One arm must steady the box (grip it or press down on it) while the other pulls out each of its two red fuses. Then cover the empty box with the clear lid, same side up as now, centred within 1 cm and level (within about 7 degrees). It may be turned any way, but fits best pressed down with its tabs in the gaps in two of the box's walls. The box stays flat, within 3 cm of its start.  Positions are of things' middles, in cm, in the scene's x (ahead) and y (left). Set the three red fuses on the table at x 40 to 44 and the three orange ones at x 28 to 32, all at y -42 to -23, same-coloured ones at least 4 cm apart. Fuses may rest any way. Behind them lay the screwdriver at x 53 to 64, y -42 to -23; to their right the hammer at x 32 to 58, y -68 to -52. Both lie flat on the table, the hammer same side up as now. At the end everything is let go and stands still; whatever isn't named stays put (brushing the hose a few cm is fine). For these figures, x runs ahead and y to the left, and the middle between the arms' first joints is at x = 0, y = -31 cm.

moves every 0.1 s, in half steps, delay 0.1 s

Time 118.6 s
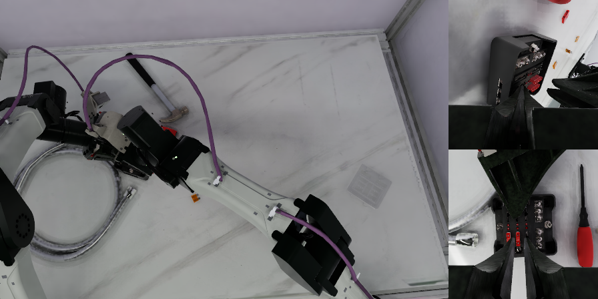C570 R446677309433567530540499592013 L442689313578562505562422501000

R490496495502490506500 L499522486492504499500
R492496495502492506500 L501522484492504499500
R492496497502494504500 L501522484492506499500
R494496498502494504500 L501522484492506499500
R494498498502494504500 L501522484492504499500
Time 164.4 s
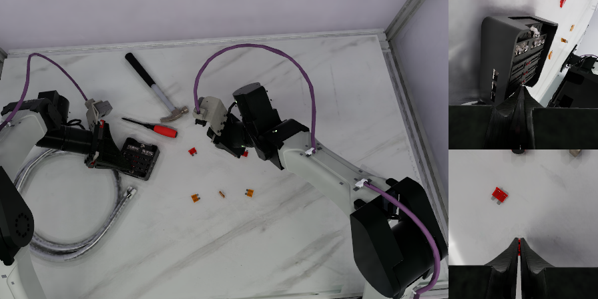C570 R494683320432568526536501593004 L443689307582557499557418505000

L508478499497496492500
L508478499497496492500
L508478499497496492500
L510478499497496492500
L508478499497496492500
L508478499497496492500
L508478499497496492500
L508480499497496492500
L508480499497496492500
L508480499497498492500
L508480499497498492500
L508478499497498492500
L508478499497498492500
L508478499497498492500
L508478499499498492500
L508478499499498492500
L508480501499498492500
L508480501499498492500
L508480501499498492500
L508480501499498492500
L508478501499498492500
L508480503501498492500
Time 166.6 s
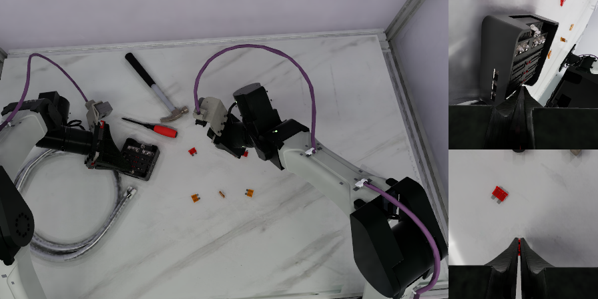C570 R494683320432569525536501593004 L444689306582557498557418507000

L506482504500498494500
L506484504502498494500
L504486506
L504486506
L504486506
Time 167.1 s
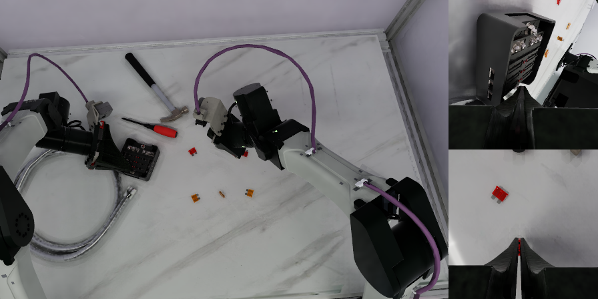C570 R494683320432569525536501593004 L444688306583556498555417507000

L504486506
R500506500 L508464505501496492500
R498512500 L514440503499494486500
R498518500 L512414505511494489500
R498520504 L507390511525496494500
R495516508 L503386512540496507500
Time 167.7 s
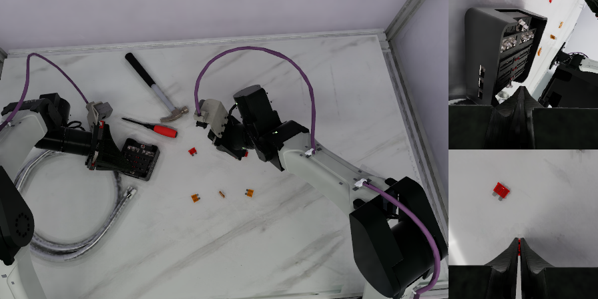C570 R495685318432569524536502593004 L445685305585552499552415510000

R493510510 L501388508547494518500
R493508510 L500414502548492528500
R493508510 L496446504545490538500
R493510510502500502516 L491474507543490545500
R493510510502500500516 L489484513545488548500
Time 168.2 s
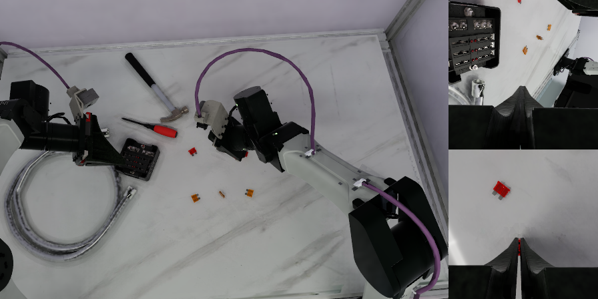C570 R495685318432569525536502593004 L446670304579560513561421494000

R493478510510500505514 L485486517544488550500
R493448512515500509500 L481482519546486550500
R493446512515500509500 L480482525539488541500
R491416515521500512500 L480482525539486539500
R486392521527500516500 L478484524541484541500
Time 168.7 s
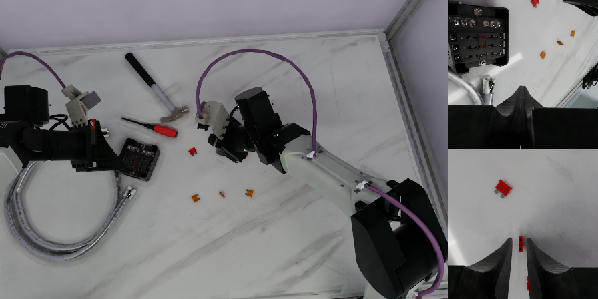C570 R495682318431568526536501593018 L445668303564572527577438483000

R489406519523500514500 L481486519535486535500
R501404516523508510512 L482476521539486539500
R515406513524516506512 L478470528545484542500
R537424509520532498509 L476474524547482546500
R556438506517544493500 L476472522551482548500
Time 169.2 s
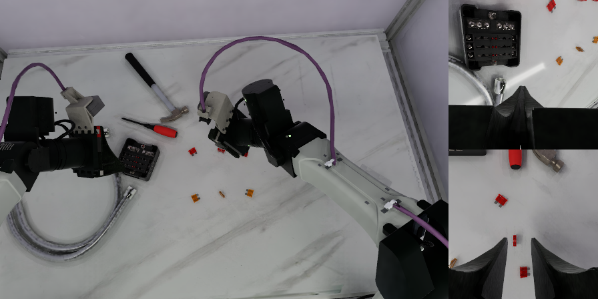C570 R497668319430562536540492591030 L444669301548579538588457478000

R568460507513554489500 L474466528553480548500
R574480508509558485500 L472464530554480550500
R574490508507560483500 L470466532554478550500
R572490505507560483500 L469468534554478550500
R574488502507560483500 L467478536543478539500
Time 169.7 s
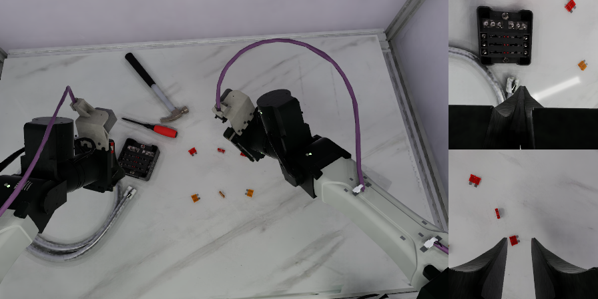C570 R510665318451566556563483576030 L443669299526580554596486475000

R578488498505562482500 L469486540534482531500
R582488498505562482500 L469480542527484520500
R585490496506564480500 L473476538525486514500
R585492494506564480500 L477476532521490510500
R585492490506564480500 L482478529519492507500
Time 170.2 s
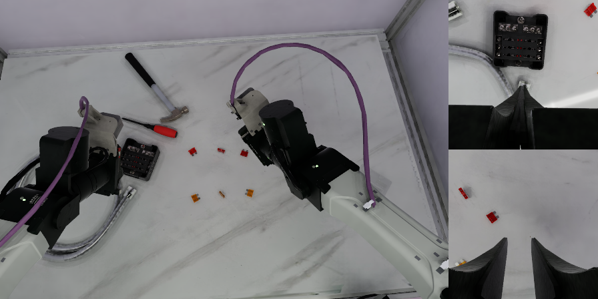C570 R524665317479570568581473552030 L441669301516578560597497478000

R587492489506564480500 L484478527519492507500
R589490489506564478500 L486480527519494507500
R589490487508564479500 L486480527519494507500
R589488487508564479500 L486480525517494507500
R589484491510564479500 L486478525517494507500
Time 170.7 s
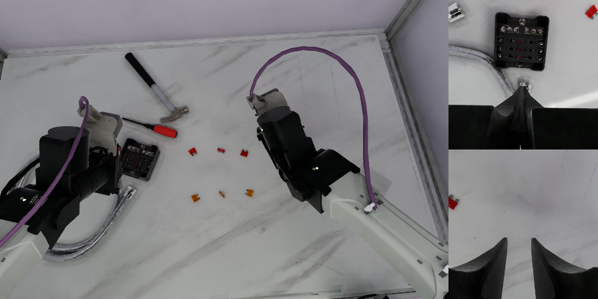C570 R538666313511571569590463524030 L441669301516578561598497478000

R589484493510564477500 L486478525517494507500
R589482495510564477500 L484478525517492507500
R589486497508564475500 L486478525517494507500
R595490495508566473500 L484478525517494507500
R595490491508566473500 L486478525518494505500
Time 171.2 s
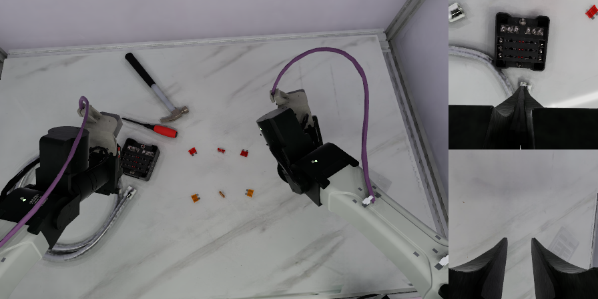C570 R551665311540568561588453495030 L441669301516578561598497478000

R595488489508564471500 L486478525518494505500
R593486487508562471500 L486478525517494507500
R593484487508562469500 L486478525517494507500
R593482485508562469500 L486478525517494507500
R592490483505560466500 L486478525517494507500
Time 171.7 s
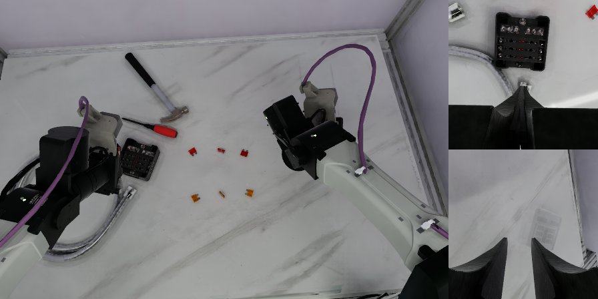C570 R566667308566562542575444466030 L441669301516578561598497478000

R590498481501556464500 L486478525517494507500
R574516482493544463500 L486478525518494505500
R556526482489530465500 L486478525518494505500
R539526487486518469500 L486478525518494505500
R527508494494508475500 L486478525517494507500
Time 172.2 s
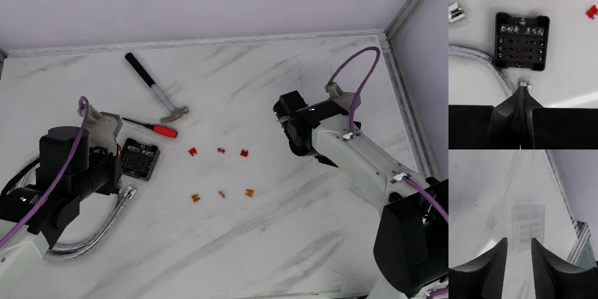C570 R576674305581555518556432453030 L441669301516578561598497478000

R520502502496504478500 L486478525517494507500
R516498505498500480500 L488480523518494505500
R516504505494500479500 L490480521516496505500
R516506505494498479500 L491482519516496505500
R514504507493498481500 L493480519516496505500
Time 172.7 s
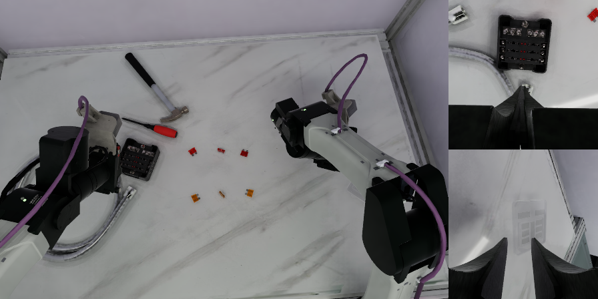C570 R577678304584553514553428455030 L440669302514577562598499479000

R514500507495498482500 L491480519516496505500
R513500509495498482500 L491480519514496505500
R514500507495498482500 L491480517514496503500
R513494509497498482500 L491480517514496503500
R513488509499496484500 L493480517514496503500
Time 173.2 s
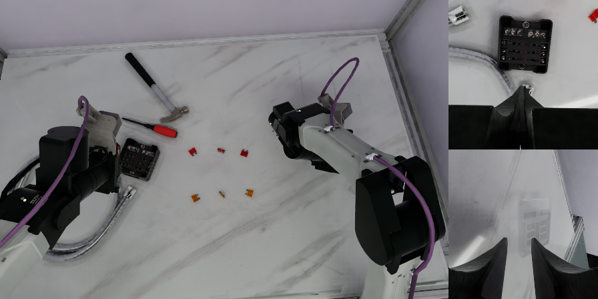C570 R577682304584552512552425458030 L440669302514577562598499479000

R513484509501496484500 L493480517514496503500
R513482509501496484500 L493480517514496503500
R513482509501496484500 L493482517514496503500
R513482509501496484500 L493480517514496503500
R513482509501496484500 L493480517514496503500
R513482509501496484500 L493480517514496503500
R511484509501498486500 L493480517514496503500
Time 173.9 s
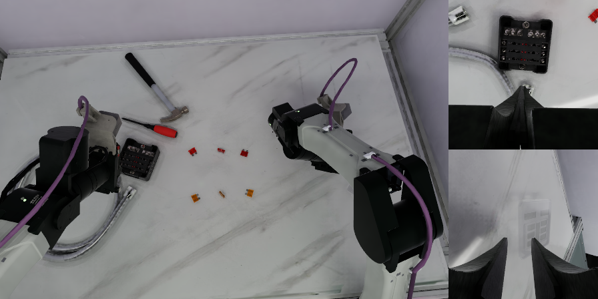C570 R578681304586550512550424458030 L440669302514577562598499479000

R510488507501498488500 L493482517514496503500
R506492502501500492500 L493482515514496503500
R504496500 L495484512510498503500
R502496500 L495484508508498503500
L497484508508498503500
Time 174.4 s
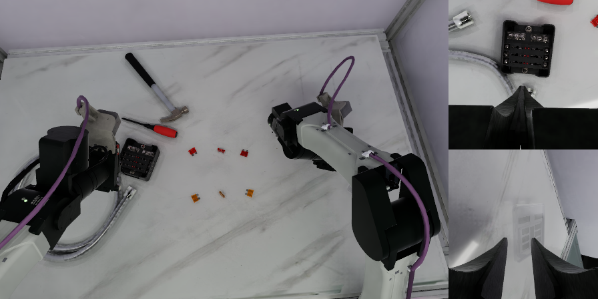C570 R578680305587547513548423458030 L439668303513576564598500480000

L497484508508500503500
L497484508508500501500
L495484508508498501500
L497484508508500501500
L500484506508500501500
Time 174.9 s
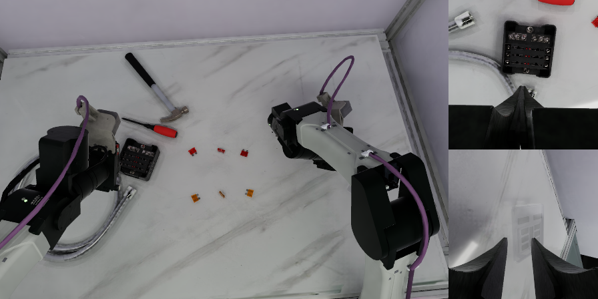C570 R579679305588546513547422458030 L439668304512575565598501481000

L500484506508500501500
L500484506506500500500
L498486506506500500500
L498486504506500500500
L500486504506500500500
L500486504506500500500
L500486504506500500500
L498486506506500500500
L498490504
L500496502502500500500
L502500500500500500500
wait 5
R502514498496498500500
R504526496492496499500
R506538494488496497500
R509546493486494497500
R513544487486494497500
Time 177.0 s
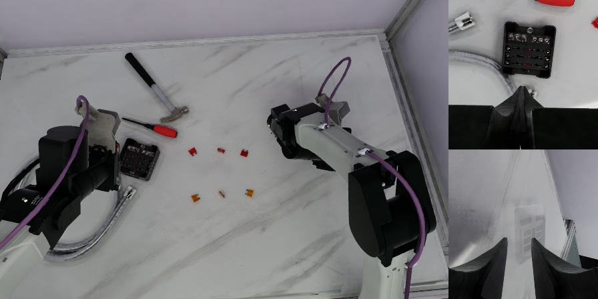C570 R579682305588545512546420461030 L439668304512575565598501480000

R519538485488494497500
R523524486492496497500
R525516486
R525512482
R524512480
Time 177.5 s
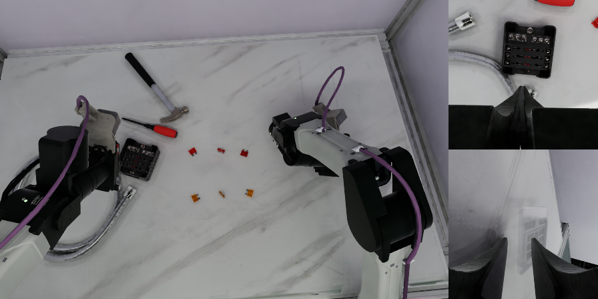C570 R583686302590541512543415469030 L439668304512575565598501480000

R519506481505504510495
R515500487507504513495
R507488490507504513500
R500472494505502512500
R496460494505502510487
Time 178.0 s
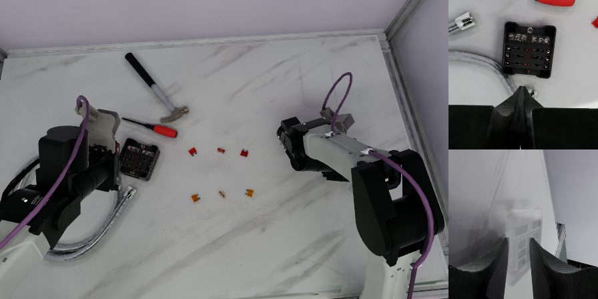C570 R586685300591541512542415468026 L439668304512575565598501480000

R501454492503500510487
R507454485501500510491
R511454481499502508500
R511466481497502508500
R507480481496502506500
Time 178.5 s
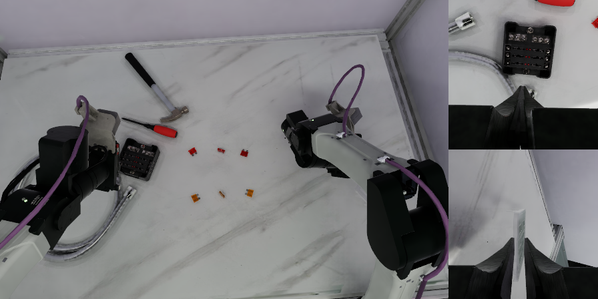C570 R587678300590542513544417464013 L439668304512575565598501480000

R503492482494500506487
R501494482496500506487
R499494484496500506493
R499494484496500506500
R499494486495500508500
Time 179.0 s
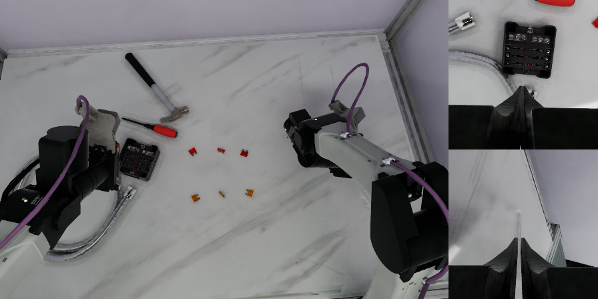C570 R588678300590542513544417465005 L439668304512575565598501480000

R499494486497500508500
R499494486497500508496
R499494486497500508496
R499494486497500508496
R499494486497500508496
R499494486499502508496
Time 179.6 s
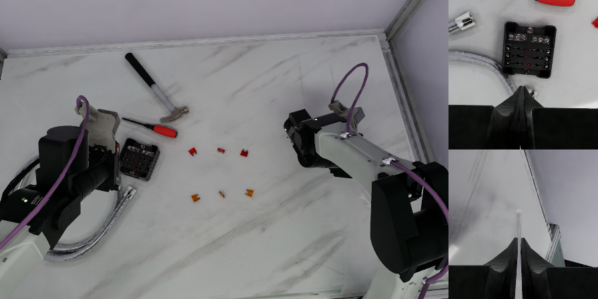C570 R588678300590542513544416466005 L439668304512575565598501480000

R499494486499502508496
R499494486499502508496
R499494486499502508496
R499494486499502508496
R499494486499502508496
R499494488500500506496
R499496492
R500500496
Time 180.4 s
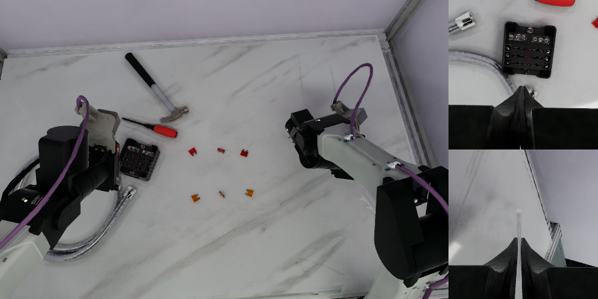C570 R588676298589544512546418466005 L439668304512575565598501480000

R500504498
R500506498
R500504500
R500504500
hold
R500504500
R500504500
R500504502
R498504502
R498472504512500505496
R498440504525500508496
R491414507535496517496
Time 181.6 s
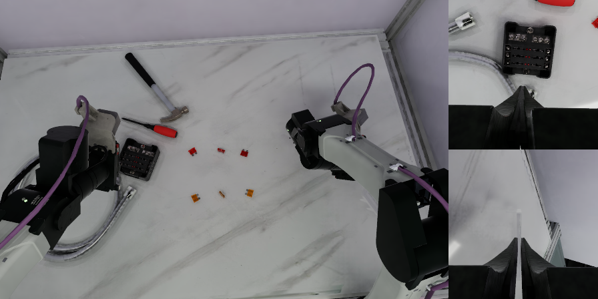C570 R588674298588545514547419464005 L439668304512575565598501480000

R483404507539492521496
R465432509524482530496
R447468512510472533496
R433502515495462536496
R421518516489456537496
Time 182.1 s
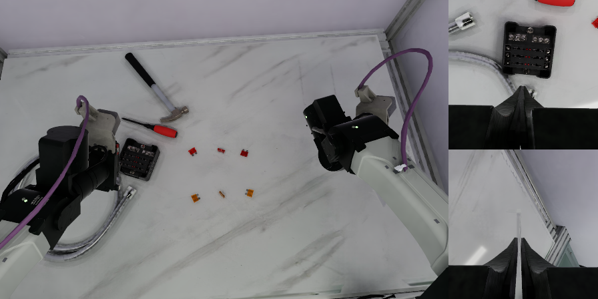C570 R584658297578556528562435455005 L439668304512575565598501480000

R418520520487452537496
R418518522489450535496
R418516524491448533496
R418516524494444532496
R418514526496442530496
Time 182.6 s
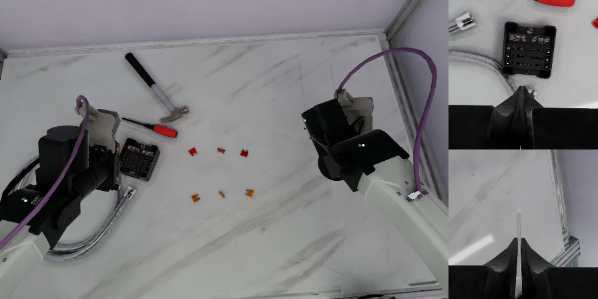C570 R573660298556572541582447480005 L439668304512575565598501480000

R418512526498440528496
R416508528500440524496
R416506530502438524496
R416506530504438522496
R416504530506436521496
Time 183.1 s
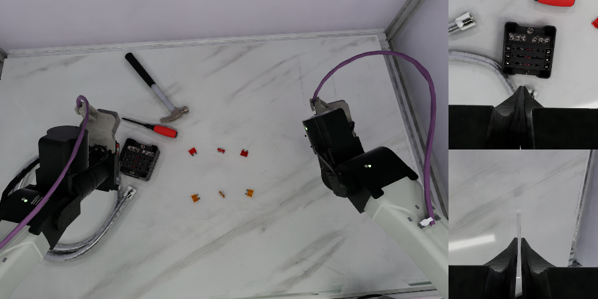C570 R563661298531580551590459510005 L439668304512575565598501480000

R415502532509436519496
R413500532511434519496
R413498534513434519496
R413496532515434517496
R411494531517434517496
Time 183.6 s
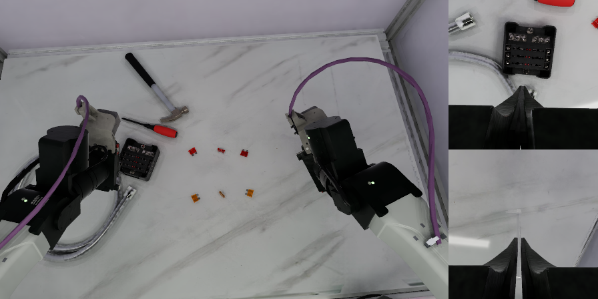C570 R553663299506582557585466540005 L439668304512575565598501480000

R409492531519434515496
R411490531521434516496
R411488531523434516496
R411486531525432516496
R410484529525432516496
